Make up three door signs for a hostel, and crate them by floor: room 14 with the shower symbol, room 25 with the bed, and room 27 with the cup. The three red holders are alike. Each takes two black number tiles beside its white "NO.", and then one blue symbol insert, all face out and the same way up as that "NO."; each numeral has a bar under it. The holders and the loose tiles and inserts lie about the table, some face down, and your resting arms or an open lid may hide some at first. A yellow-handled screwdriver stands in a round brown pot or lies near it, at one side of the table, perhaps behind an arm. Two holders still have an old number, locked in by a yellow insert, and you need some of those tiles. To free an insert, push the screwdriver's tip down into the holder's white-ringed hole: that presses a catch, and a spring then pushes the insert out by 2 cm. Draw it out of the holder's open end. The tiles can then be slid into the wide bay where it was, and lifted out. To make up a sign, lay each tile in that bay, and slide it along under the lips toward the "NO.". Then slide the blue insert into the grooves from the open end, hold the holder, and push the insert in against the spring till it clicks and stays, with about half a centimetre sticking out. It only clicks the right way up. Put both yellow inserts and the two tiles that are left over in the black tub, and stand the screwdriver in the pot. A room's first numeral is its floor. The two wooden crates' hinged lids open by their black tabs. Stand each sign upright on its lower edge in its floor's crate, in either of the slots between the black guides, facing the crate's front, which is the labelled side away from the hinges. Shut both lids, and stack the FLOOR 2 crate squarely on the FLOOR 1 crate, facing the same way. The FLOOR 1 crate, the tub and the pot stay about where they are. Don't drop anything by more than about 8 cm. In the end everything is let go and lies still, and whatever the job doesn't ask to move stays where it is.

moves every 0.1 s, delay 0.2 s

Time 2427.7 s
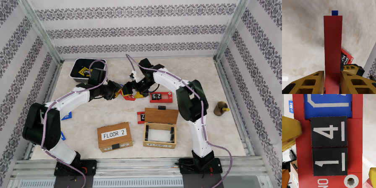C556 R478694373429568483561572533091 L467691380553572545555430546016

R528479499498499498500
R527477499 L501498501
R520478497 L501498501
R515482496500499499500 L501498501
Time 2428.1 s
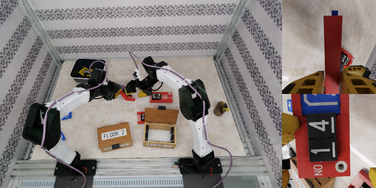C556 R485691375430569483563571532091 L467692380553572545555430546016

R512487497501500499500 L501498501
R510490497 L501498500
R506495497 L501498500
R502500495 L501498500
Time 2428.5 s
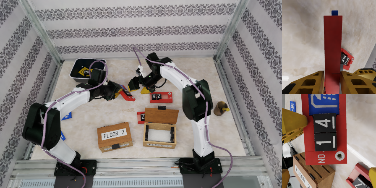C556 R488687375429569485562571533091 L467692380553572545555430546016

R499503493 L501498501
R497505492 L501498501
R497507492499499499500
R496507492 L501498501
R497507492
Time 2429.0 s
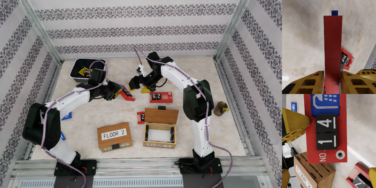C556 R488686375429569485562571533091 L467692380553572545555430546016

R498505494 L501498500
R499505494 L501498500
R499504495 L501498501
R499504494
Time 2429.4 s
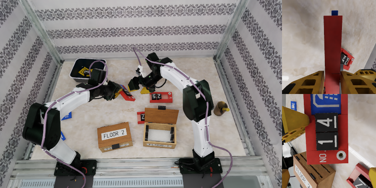C556 R487687375429569485562571534091 L467692380553572545555430546016

R499503495
R500502497
hold
hold
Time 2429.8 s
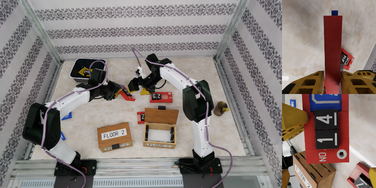C556 R487688373430569484562571533091 L467692380553572545555430546016

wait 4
R493504502500500501500
R486507504500500503500
R482511503
R481516500498499502500
